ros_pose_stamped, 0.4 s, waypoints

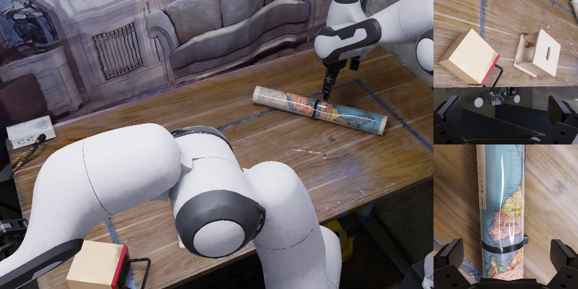R 650 -300 127, -2 0 -100, -67 75 1, 83. L 299 694 366, 29 -62 -73, 0 -76 64, 83. Camera -324 591 1178, 62 -31 -72, -44 -90 0
right_pose: {position: {x: 0.6504, y: -0.2997, z: 0.1275}, orientation: {x: 0.356, y: -0.934, z: -0.001, w: 0.009}}
right_gripper: {position: 0.0825}
left_pose: {position: {x: 0.2986, y: 0.6941, z: 0.3659}, orientation: {x: 0.929, y: 0.053, z: 0.138, w: 0.339}}
left_gripper: {position: 0.0828}

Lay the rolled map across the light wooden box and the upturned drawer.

right_pose: {position: {x: 0.6483, y: -0.3091, z: 0.0272}, orientation: {x: 0.366, y: -0.931, z: 0.002, w: 0.003}}
